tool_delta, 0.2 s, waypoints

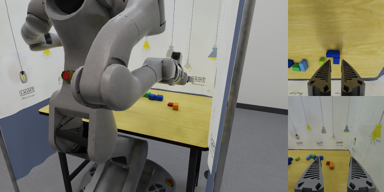R 181 300 965, 32 37 88, 94 1 -35, 119. L -222 464 1306, 14 94 32, -92 0 40, 45. Camera 529, 0 38 93, 100 0 0

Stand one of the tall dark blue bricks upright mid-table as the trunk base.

R500500500500500500499 L502500502500500500501
